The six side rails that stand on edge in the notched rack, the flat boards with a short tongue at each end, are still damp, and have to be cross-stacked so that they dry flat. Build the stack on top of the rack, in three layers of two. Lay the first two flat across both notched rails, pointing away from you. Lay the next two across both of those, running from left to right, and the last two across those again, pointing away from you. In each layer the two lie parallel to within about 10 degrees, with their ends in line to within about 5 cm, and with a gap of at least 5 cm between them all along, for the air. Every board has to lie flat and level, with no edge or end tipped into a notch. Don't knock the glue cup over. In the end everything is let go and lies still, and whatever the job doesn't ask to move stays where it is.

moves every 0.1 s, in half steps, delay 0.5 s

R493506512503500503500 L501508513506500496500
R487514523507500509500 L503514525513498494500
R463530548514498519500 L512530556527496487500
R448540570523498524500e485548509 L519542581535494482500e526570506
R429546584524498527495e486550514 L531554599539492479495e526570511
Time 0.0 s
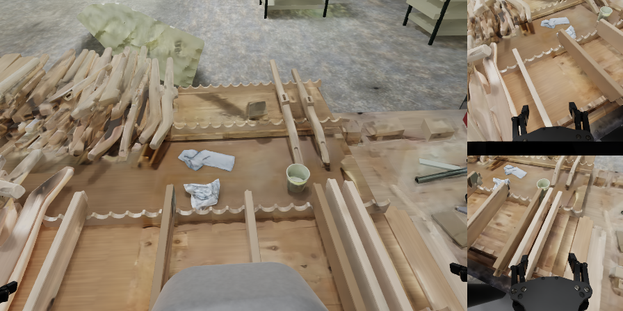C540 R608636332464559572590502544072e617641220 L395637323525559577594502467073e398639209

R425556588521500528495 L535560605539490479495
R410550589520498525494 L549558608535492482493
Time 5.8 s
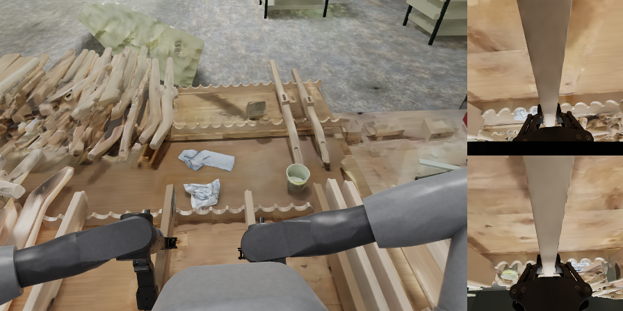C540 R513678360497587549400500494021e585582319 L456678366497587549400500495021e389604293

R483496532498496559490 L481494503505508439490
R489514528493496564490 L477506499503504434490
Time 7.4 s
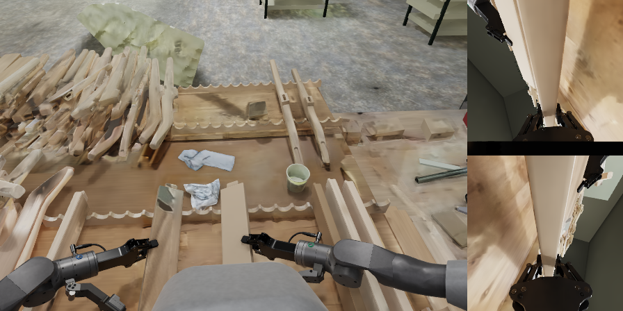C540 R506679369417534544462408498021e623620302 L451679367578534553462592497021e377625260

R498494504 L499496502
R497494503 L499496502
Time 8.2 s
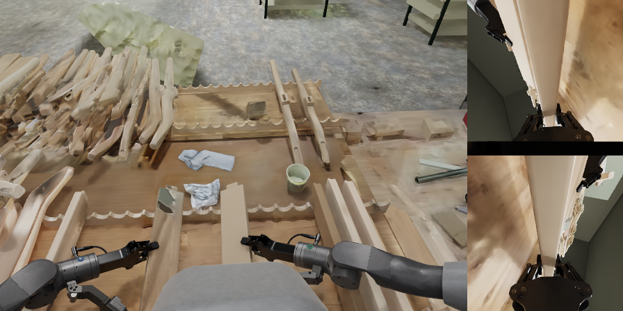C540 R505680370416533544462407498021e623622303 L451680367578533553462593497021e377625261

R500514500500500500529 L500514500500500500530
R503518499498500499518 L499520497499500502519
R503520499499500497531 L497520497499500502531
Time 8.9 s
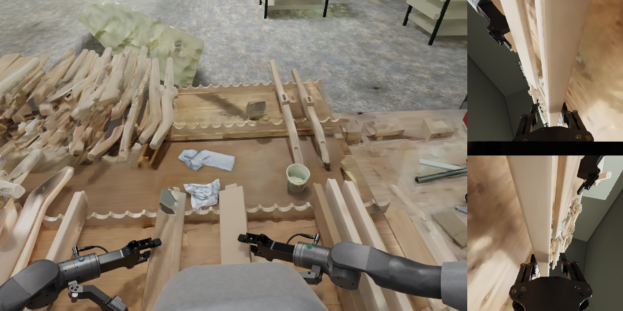C540 R505680370416531544464407497050e622622303 L452680367578532553463593498050e377624263

R535508499500500485500 L413480460508496512500
R548500498501500477500 L410460434511494500500
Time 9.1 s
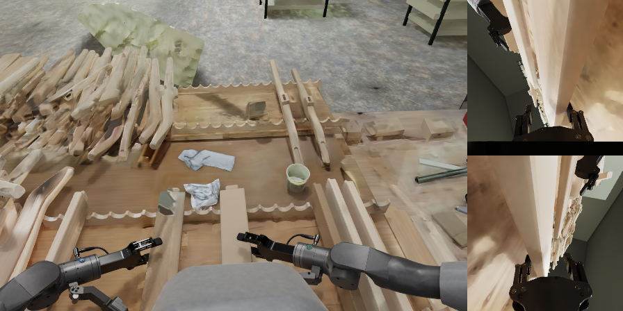C540 R505681370416531544464407497070e622622303 L452681367579531553464593499070e377624263

R559498498501500470500 L418442415513492488500e528506373
R565484500505500467500e524492451 L419434411501488492492e535482381
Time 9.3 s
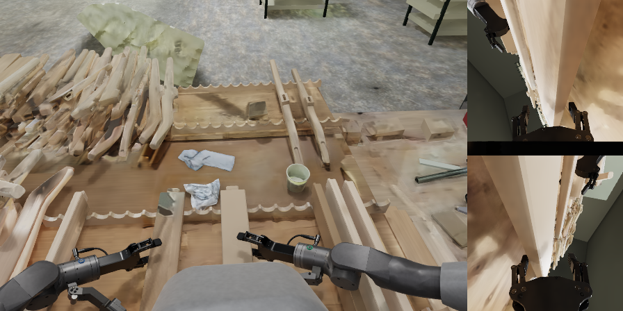C540 R507681370417533544462408497071e623622302 L449682366577536552459591498072e377625260

R565480498503500465500e522496451 L420442405484488502492
R566470497504502463491 L422430425468486520489
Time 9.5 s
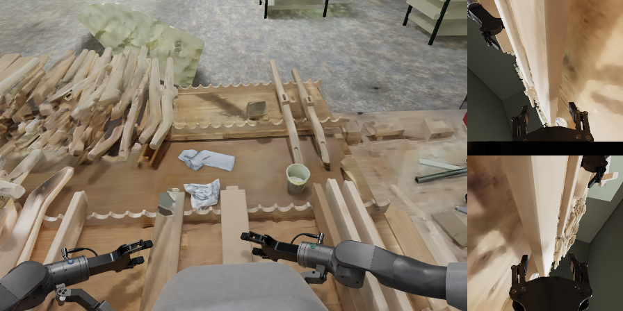C540 R510681370418537544457410497071e624621300 L441680362575538554455589500072e378628251

R566466497505500461491 L421426444454484533493e525398460
R562464495505500461488 L429434463446484547492e515356500
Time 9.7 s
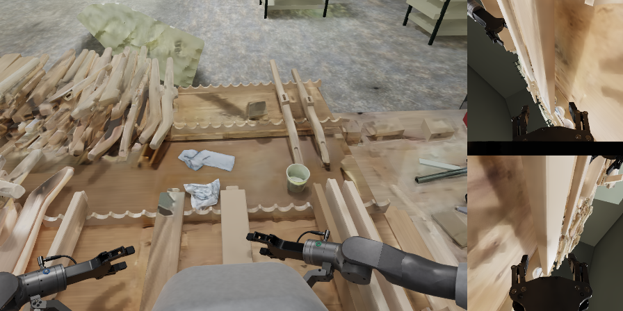C540 R514681370421543544450413497071e626619297 L435675356576533556458591504072e379630242

R564466498505500461492 L433448475441482556495e516344530
R561466494505500461489 L440468499447480563492e509368553
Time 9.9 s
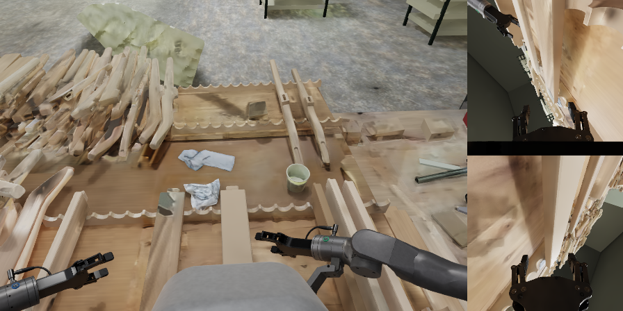C540 R521679370427552544440420495071e628618293 L427668347575532558460592500068e383628231

R562468495503502460492 L442482520451476569494e500400574
R564470496503502460489 L455512547474478569491
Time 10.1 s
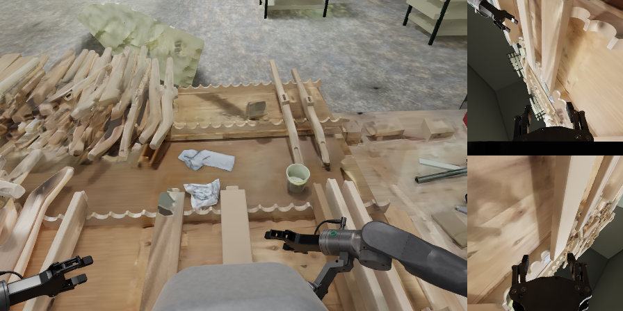C540 R529676369437564545427432494064e630617288 L418658340568546558454588484060e386621224

R566472497501502460493 L466536568494484569494
R564478496501502461492e496498509 L473552571509502564492e462542573
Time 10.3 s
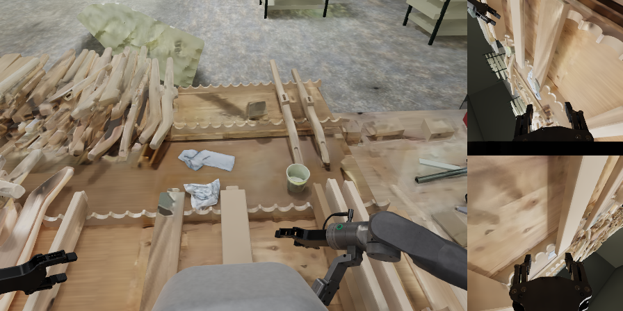C540 R534673369444569546420440494059e630616286 L414654338560560554446579471057e387612224

R564482498502500462495e495500511 L474558574516520561494e464558563
R560498496499502465500 L475546552509542542500
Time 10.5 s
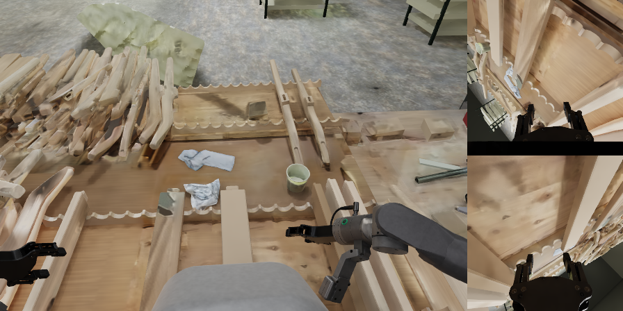C540 R542669368458578547411456493051e630614285 L405650340533584543432553449051e387600231

R560504496500502468500 L472530527499558530500
R542512498500500478500 L456526508491556522500
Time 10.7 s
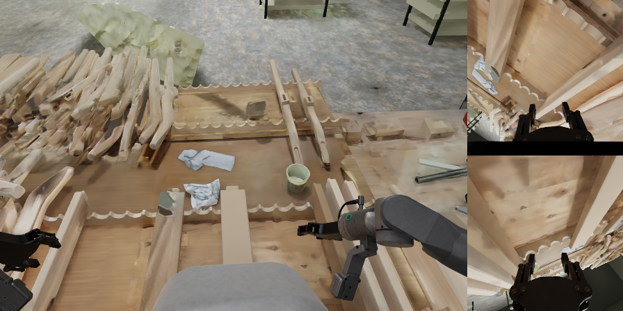C540 R547667367467582547406466494046e630613285 L402652346513589543426538444048e386598237

R527520496499500487500 L460528497488554514500
R517526496497502492500 L474534496491528505500
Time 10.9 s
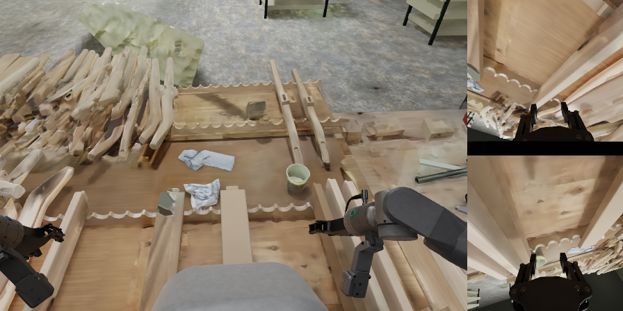C540 R556664367481585549402482494041e630612286 L397657356489586549415517450042e382603245

R510530497498502495500 L486540497496506500500
R507522499 L492526499e503484497
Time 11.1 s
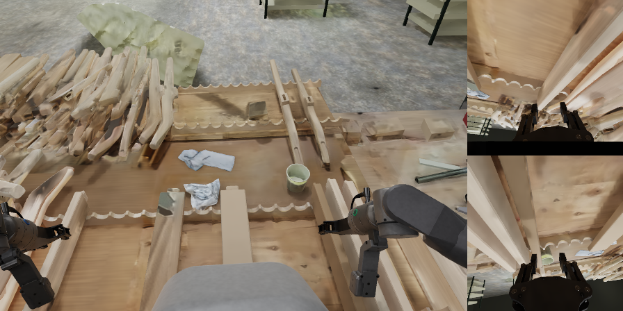C540 R560663367489587549401491494040e630612287 L396660359490585552407510466041e380606247

R504514495 L494512498e503482497
R505508498 L489506495
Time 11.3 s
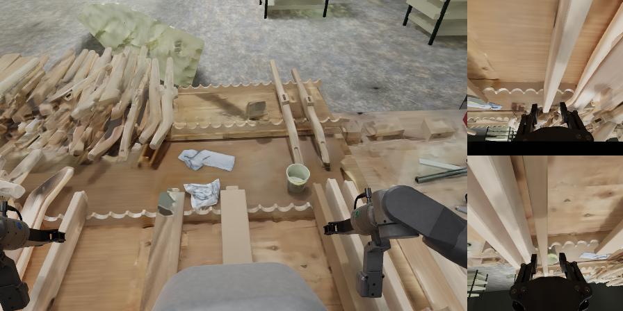C540 R563664367494587549400497494040e630612287 L392662359495586550401502487041e380609247

R505508498 L493506497
R507508499 L493504497
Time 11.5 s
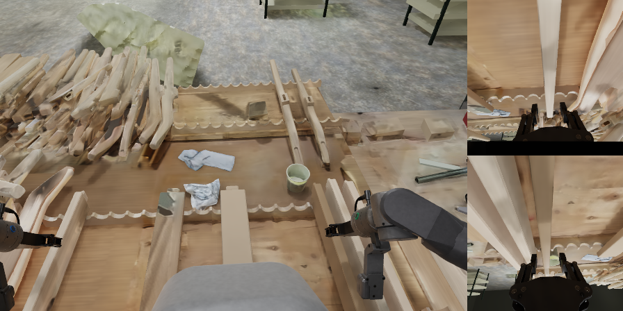C540 R564666367496587550400499494040e630612287 L390667359498587549400501495041e379611248

R507508499 L493504497
R505506498 L493502497
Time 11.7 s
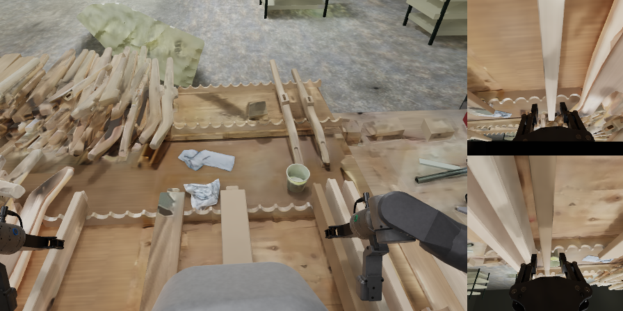C540 R564667367496587549400499494040e630613287 L391667359499587549400502496041e379610248

R503504499 L496502498
hold
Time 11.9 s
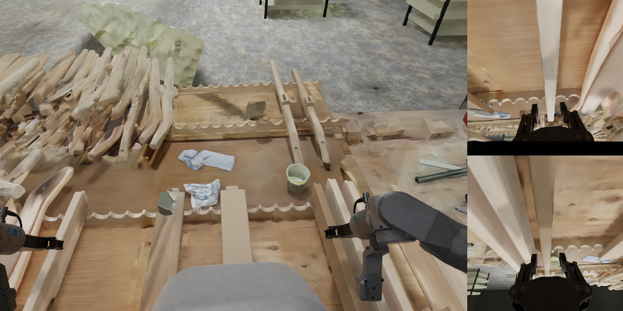C540 R564667367496587549400499494040e630613287 L391668359499587548400501496041e379610248

hold
hold
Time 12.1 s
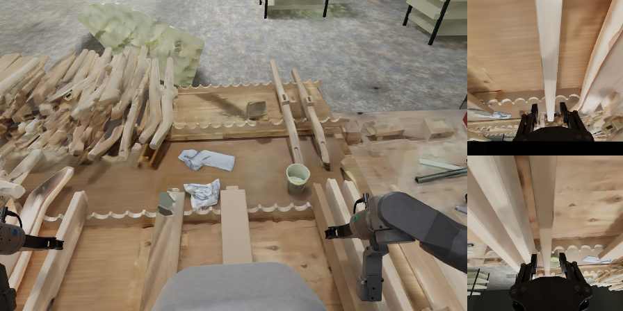C540 R564668367497587549400499494040e630613287 L390668359498588548400501495041e379610248

hold
R500510500
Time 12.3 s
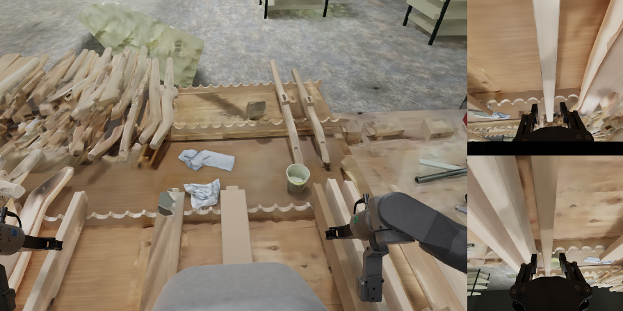C540 R565668367497587549400500495040e630613287 L390668359498588548400500495041e379609248

R500518500
R499538497497500501489
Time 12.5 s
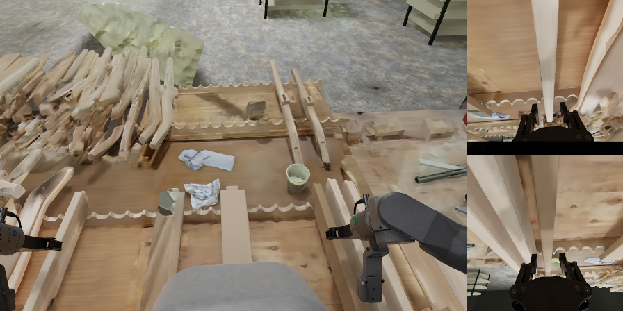C540 R565668367497587549400500495040e630613287 L390668359498588548400500495041e379609248

R499550497497502501489
R500544496498500499490
R498532495500500500495
R499518497499500502471
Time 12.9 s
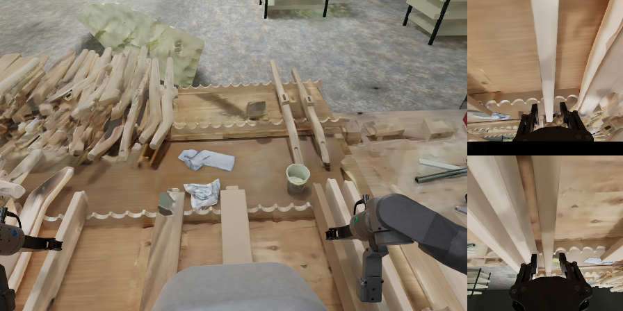C540 R565669367498587549400500495040e630613287 L390668359498588548400500495041e379609248

R502510496497500501473
R503502499500500500480
